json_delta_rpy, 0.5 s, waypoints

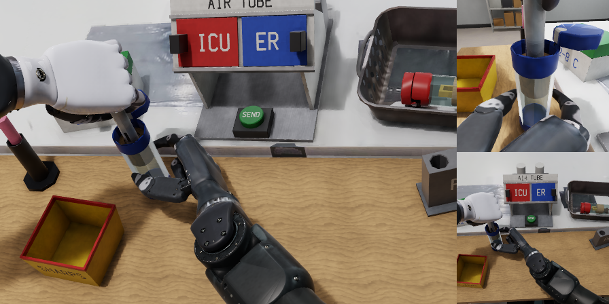R 491 170 36, 12 96 -25, 99 -13 0, 41, tips 8 88 167, 8 148 177, -5 102 119, -25 104 120, -43 106 119. L 497 168 133, 45 21 -87, 43 -90 1, 12, tips -17 91 164, -17 133 174, -2 100 118, 18 103 120, 36 106 119. Camera 18 -210 693, 58 31 -76, 22 -95 -22

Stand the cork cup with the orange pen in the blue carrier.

{"right": {"position": {"x": -0.2, "y": 0.2, "z": 0.0}, "grip": 0.00, "index": {"index_x": 0.0, "index_y": -0.2, "index_z": 0.0}}, "left": {"position": {"x": -0.9, "y": -1.3, "z": -19.1}, "rotation": {"roll": 0.3, "pitch": 0.2, "yaw": -0.4}, "grip": 0.00, "thumb": {"thumb_x": 0.0, "thumb_y": -0.4, "thumb_z": 0.1}, "index": {"index_x": 0.0, "index_y": 0.1, "index_z": 0.0}}}
